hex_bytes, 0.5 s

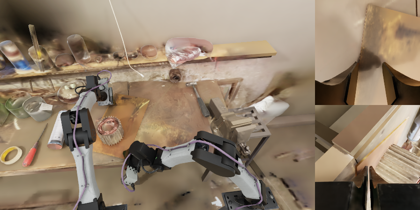R -185 793 334, -79 59 17, -59 -81 4, 3. L -312 785 662, 19 76 62, 98 -19 -7, 41. Camera 807, -2 78 63, 100 3 0

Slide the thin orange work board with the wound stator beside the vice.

8008577AA8077FF7FCF5681E7DD80A82682180C89C
